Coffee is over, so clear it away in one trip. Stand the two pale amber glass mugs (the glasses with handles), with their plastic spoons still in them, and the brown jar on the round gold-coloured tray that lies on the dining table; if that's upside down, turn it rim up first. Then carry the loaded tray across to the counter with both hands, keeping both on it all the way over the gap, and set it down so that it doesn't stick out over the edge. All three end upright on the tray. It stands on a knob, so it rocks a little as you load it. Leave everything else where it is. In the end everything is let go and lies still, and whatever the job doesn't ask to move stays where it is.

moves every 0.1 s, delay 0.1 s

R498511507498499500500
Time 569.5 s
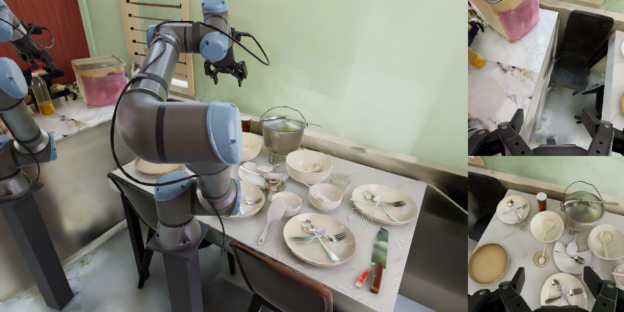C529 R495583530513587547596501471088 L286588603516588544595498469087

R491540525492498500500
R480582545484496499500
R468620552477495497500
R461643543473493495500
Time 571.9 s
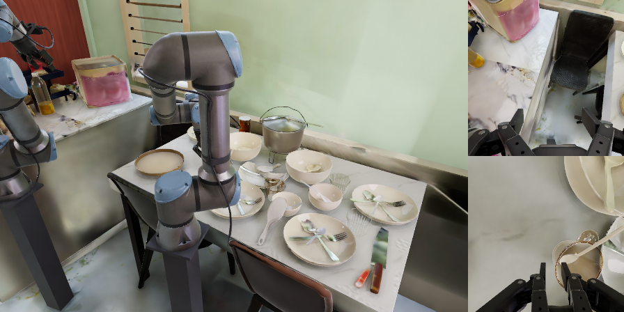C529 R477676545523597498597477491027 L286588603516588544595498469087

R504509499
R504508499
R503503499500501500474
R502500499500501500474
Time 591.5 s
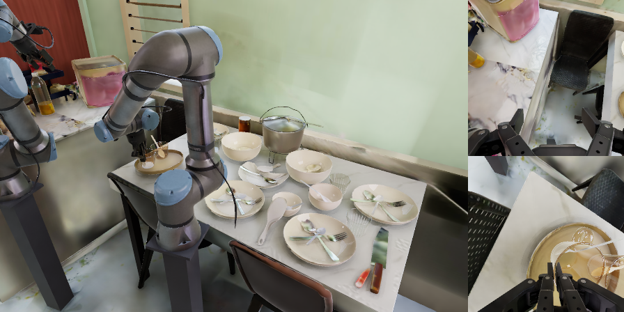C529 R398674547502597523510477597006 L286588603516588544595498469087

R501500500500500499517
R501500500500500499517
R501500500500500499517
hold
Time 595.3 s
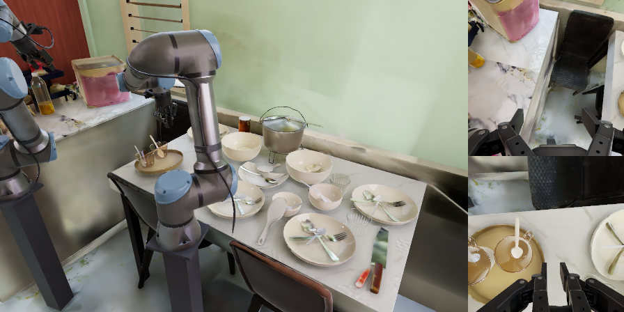C529 R425651597506599511566488574023 L286588603516588544595498469087

R609494569496532504500
R616497559497531504500
R618499547497530504500
R616502534497528503500
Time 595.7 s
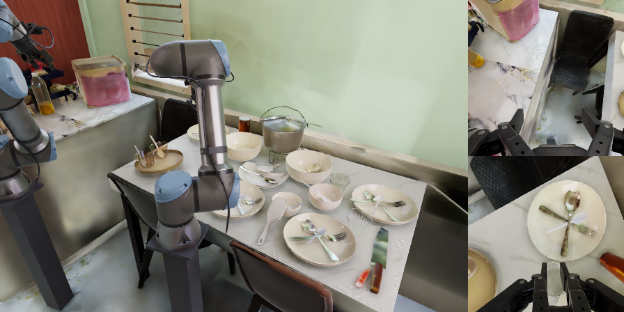C529 R464649622505600505590494542023 L286588603516588544595498469087

R609503523497525503500
R598505514498522503500
R582505506499518503500
R563504502499514502500
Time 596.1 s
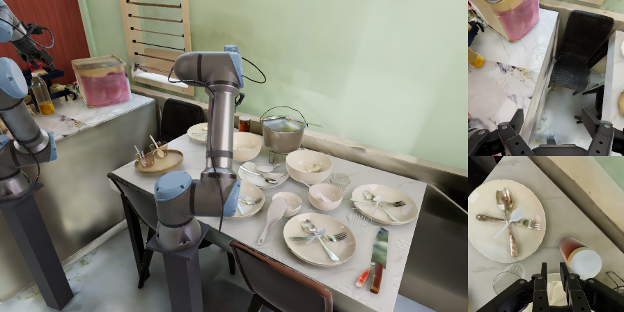C529 R501649630502600501599498513023 L286588603516588544595498469087

R539504499499508501500
R519503499499504501500
R507502498
R504501499
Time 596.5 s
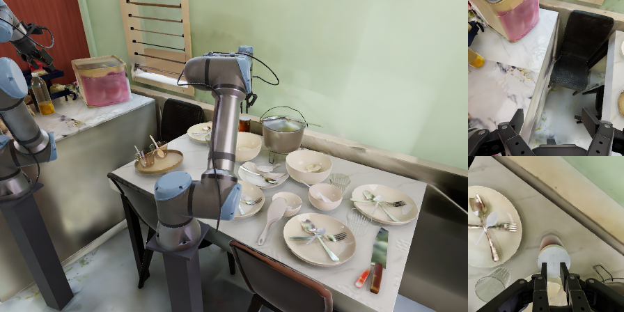C529 R514650631500600500600500504023 L286588603516588544595498469087

R503502499
R503502499
R503502499
R503502499
R503501499
R502500500
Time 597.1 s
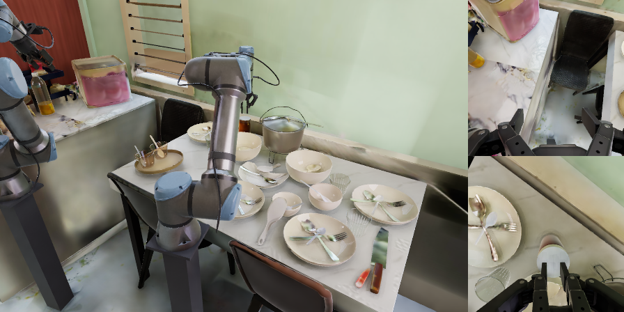C529 R514650630500600500600500504023 L286588603516588544595498469087

hold
hold
hold
hold
R500504499500500500540
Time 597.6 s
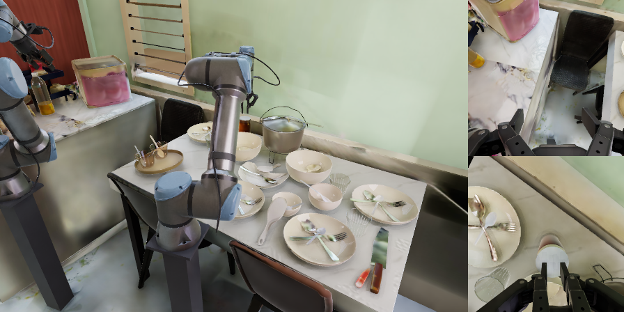C529 R515650630500600500600500503023 L286588603516588544595498469087

R500507498500500500540
R500511497500500500540
R500511497500500500540
R500512498501500500537
